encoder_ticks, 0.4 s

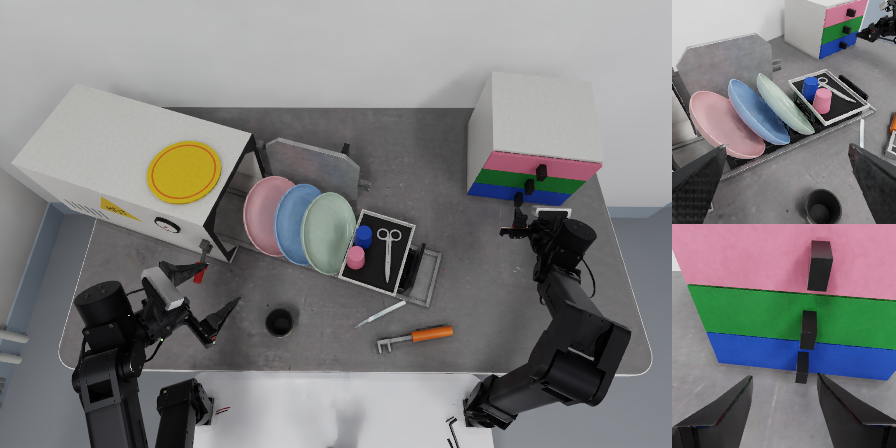R joints -27 95 46 23 -25 -11, 433 -449 125, 90 -1 -44, -1 -100 1, 44. L joints 18 39 56 -58 55 37, 201 213 292, 64 -65 -41, -71 -70 0, 85. Camera -3 3 982, 42 0 -91, 0 -100 0
1735,3123,2569,2312,1766,1920,44,2258,2489,2680,1391,2671,2467,85

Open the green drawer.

1748,3147,2596,2346,1821,1967,45,2258,2489,2680,1391,2671,2467,86
